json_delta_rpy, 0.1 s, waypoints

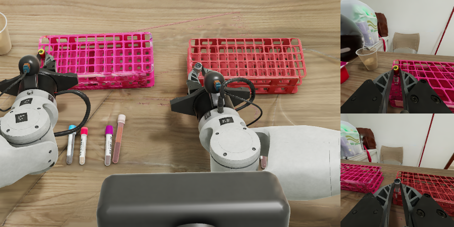R 482 -60 105, 92 16 -36, 17 -99 1, 15. L 535 266 82, 93 12 -36, 13 -99 0, 15. Camera -8 18 852, 46 -2 -89, -2 -100 2

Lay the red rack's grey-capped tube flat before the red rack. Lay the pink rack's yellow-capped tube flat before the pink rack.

{"right": {"position": {"x": -1.7, "y": 1.2, "z": 17.0}, "rotation": {"roll": 0.1, "pitch": 0.1, "yaw": 0.1}, "grip": 0.10}, "left": {"position": {"x": -1.4, "y": -0.1, "z": 17.5}, "rotation": {"roll": 0.2, "pitch": 0.3, "yaw": 0.2}, "grip": 0.11}}
